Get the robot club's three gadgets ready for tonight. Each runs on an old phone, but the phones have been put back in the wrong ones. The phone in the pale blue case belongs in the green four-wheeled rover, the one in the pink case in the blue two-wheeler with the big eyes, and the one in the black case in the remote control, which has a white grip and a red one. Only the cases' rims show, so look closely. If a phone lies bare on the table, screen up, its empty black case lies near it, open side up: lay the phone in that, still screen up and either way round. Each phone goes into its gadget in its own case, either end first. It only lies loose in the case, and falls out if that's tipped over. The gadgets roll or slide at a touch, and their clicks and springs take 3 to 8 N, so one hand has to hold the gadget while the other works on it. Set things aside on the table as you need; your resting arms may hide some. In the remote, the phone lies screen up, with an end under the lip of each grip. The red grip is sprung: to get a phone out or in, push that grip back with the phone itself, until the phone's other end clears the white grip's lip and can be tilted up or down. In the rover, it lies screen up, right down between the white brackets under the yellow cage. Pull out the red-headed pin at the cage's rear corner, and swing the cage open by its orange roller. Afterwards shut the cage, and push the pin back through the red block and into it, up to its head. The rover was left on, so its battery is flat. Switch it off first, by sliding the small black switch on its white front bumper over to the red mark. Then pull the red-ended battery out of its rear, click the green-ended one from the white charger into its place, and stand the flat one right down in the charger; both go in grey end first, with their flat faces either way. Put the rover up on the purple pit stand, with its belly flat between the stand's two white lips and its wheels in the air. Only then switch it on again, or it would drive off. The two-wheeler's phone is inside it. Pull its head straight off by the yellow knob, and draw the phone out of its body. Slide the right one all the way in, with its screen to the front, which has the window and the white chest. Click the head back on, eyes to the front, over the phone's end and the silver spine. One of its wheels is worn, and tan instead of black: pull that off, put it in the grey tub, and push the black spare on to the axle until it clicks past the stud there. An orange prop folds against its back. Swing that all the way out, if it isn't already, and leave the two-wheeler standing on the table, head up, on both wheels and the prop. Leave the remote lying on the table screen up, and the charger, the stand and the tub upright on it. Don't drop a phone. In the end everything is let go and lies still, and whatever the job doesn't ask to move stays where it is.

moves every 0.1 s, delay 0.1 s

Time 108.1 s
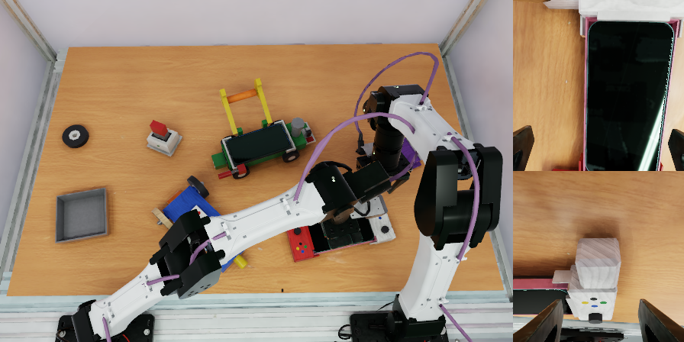C568 R572707324509591459598500521051 L548705307526596510524503403092

L506501482496501502500
L507501482496502502500
L503500482496501502500
L499499483496501502500
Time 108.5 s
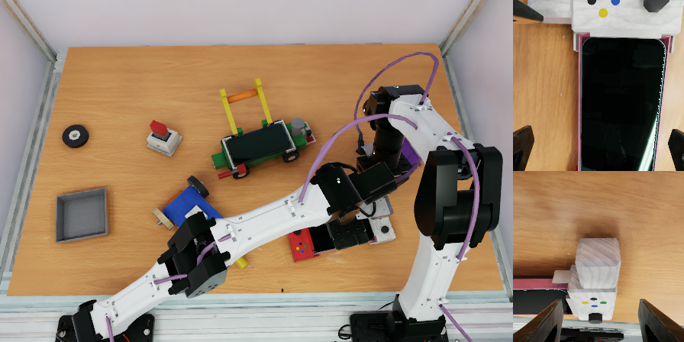C568 R572707324509591459598500521051 L551705307527596509523502403092

L497498484497501502500
L497498485497501502500
L497498486497501503500
L498496486498501502500
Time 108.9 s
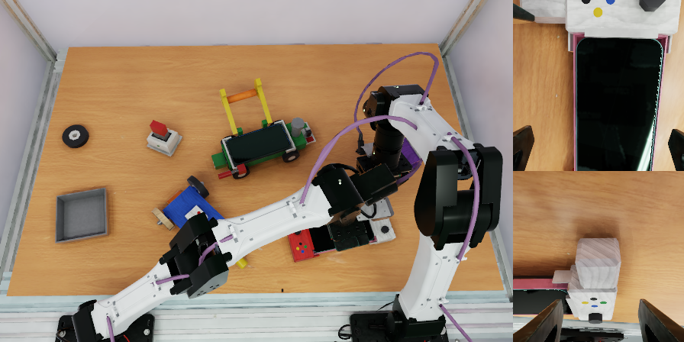C568 R572707324509591459598500521051 L551706305526596508523501403092

L498496487
L499497491
L498497495
L497497500
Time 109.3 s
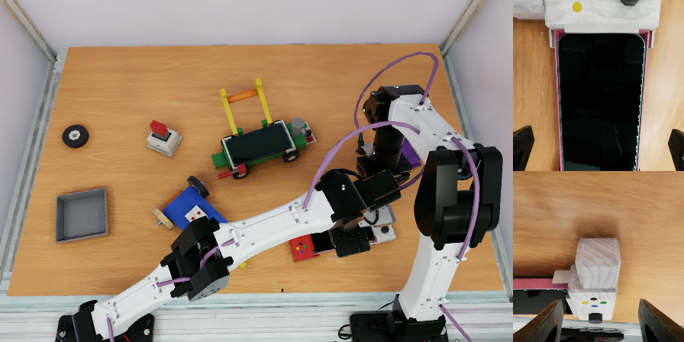C568 R572707324509591459598500521051 L551706302525597506522500402092

L497496502
L498495502
L499494502
L500494502
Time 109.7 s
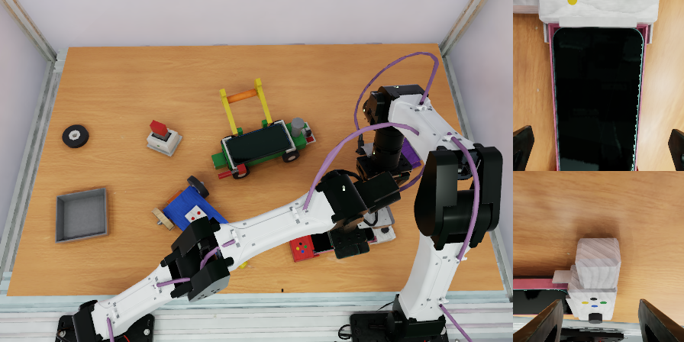C568 R572707324509591459598500521051 L550707302524597505522500402092

L501494502
L501493502
L501493501
L501495501
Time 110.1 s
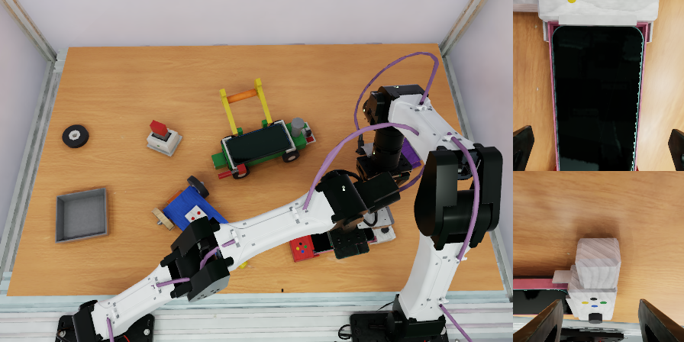C568 R572707324509591459598500521051 L550705302524597506522500402092

L501498501
L501502501
L501504500
L501504500
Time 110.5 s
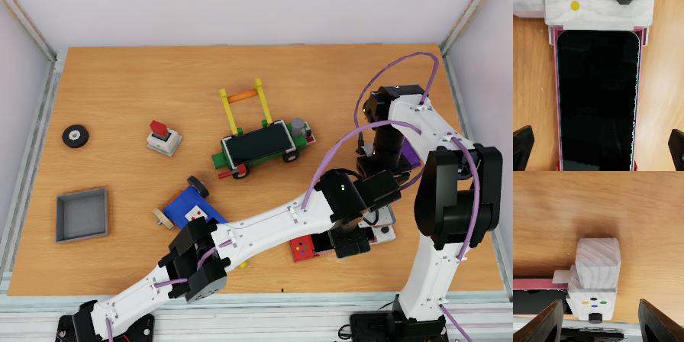C568 R572708323509591459598500521051 L550705302525597506522500402092

L501504501
L500503501
L500503501
L501503500
L501503500
L501503501
R499508500 L500511503500499500500
R499515500500499500500 L500517505
R498519501 L501522506499498500500
R498518503 L501517506
R498517505 L503513507
R498514504 L501516506
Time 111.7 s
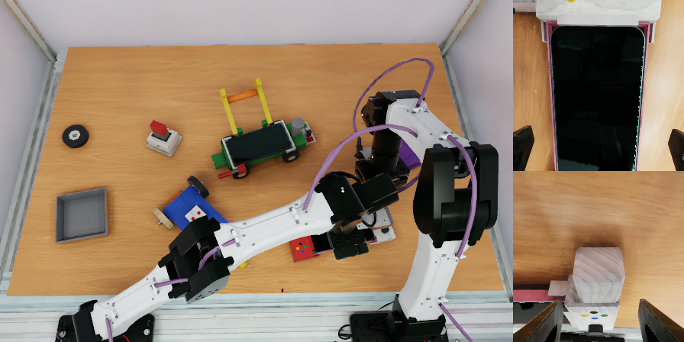C568 R572712323509590458598500521051 L551708302525597506522500402092

R498514504 L500517505
R498514503 L500516505
R498514503 L500516505
R498514503 L500515505
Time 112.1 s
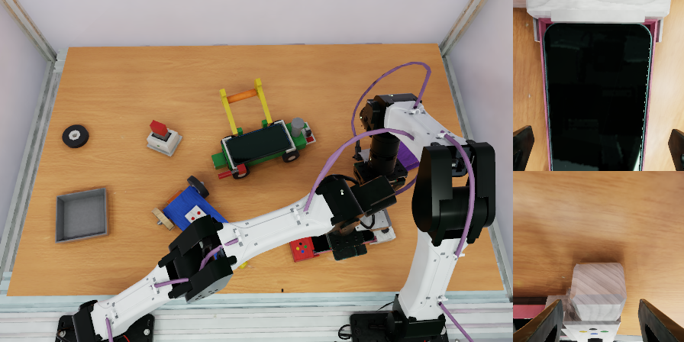C568 R572715323509590458598500521051 L550712302524597505522500402092

R498511503 L501511505
R498508503 L501508505
R498505503 L500507505
R498504502 L499507505
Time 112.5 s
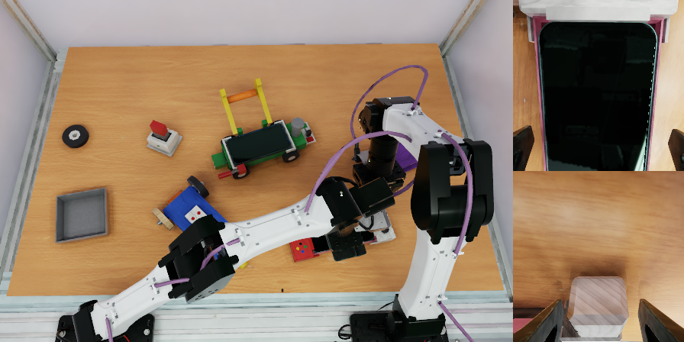C568 R572716323509591459598500521051 L551713302525597506522500402092

R498504502 L498507504
R498504501 L498507504
R498503501 L498506504
L499504503
